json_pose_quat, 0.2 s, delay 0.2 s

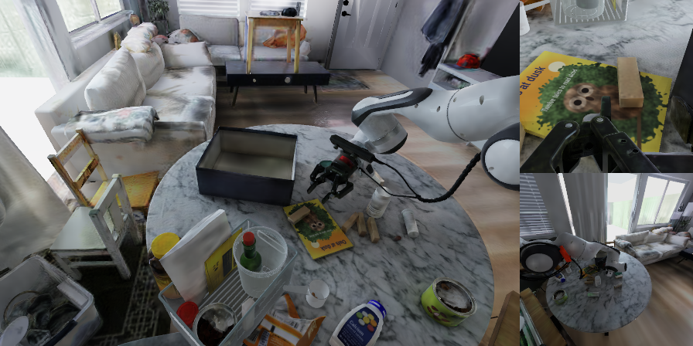R 654 -80 54, -2 91 -40, 100 2 -2, 55. Camera 358 441 591, 57 -53 -63, -65 -76 5
{"arm": {"position": [0.654, -0.080, 0.054], "rotation": [0.394, -0.591, -0.594, -0.377], "gripper": 0.055}}

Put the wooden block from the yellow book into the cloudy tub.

{"arm": {"position": [0.652, -0.036, 0.025], "rotation": [0.385, -0.591, -0.600, -0.376], "gripper": 0.054}}
